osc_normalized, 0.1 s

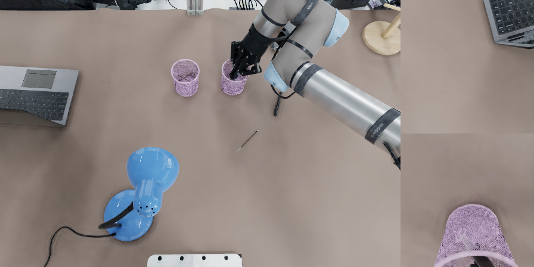R 650 -133 81, -21 37 -91, -87 -49 0, 10. L 415 810 227, 0 9 -100, -33 -94 -8, 87. Camera 188 -15 796, 34 -1 -94, -1 -100 1

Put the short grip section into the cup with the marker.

[0.000, 0.000, 0.000, 0.000, 0.000, 0.000, 0.94, 0.000, 0.000, 0.000, 0.000, 0.000, 0.000, -1.00]
